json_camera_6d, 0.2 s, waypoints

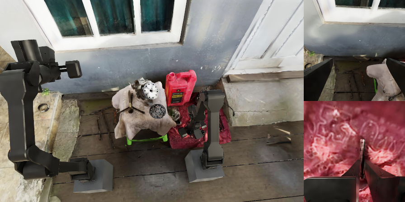R 265 217 1099, 2 55 84, -92 34 -20, 5. L -358 -130 638, -6 -33 94, 99 -11 3, 86. Camera 762, -2 -52 -85
{"right": {"position": [0.265, 0.217, 1.099], "rotation": [0.396, 0.766, -0.507, -0.918, 0.340, -0.202], "gripper": 0.005}, "left": {"position": [-0.358, -0.130, 0.638], "rotation": [-0.092, -0.939, -0.330, 0.994, -0.106, 0.025], "gripper": 0.086}}

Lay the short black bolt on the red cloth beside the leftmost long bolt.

{"right": {"position": [0.266, 0.212, 1.091], "rotation": [0.382, 0.772, -0.508, -0.924, 0.329, -0.195], "gripper": 0.000}, "left": {"position": [-0.358, -0.130, 0.638], "rotation": [-0.090, -0.939, -0.332, 0.994, -0.105, 0.026], "gripper": 0.086}}
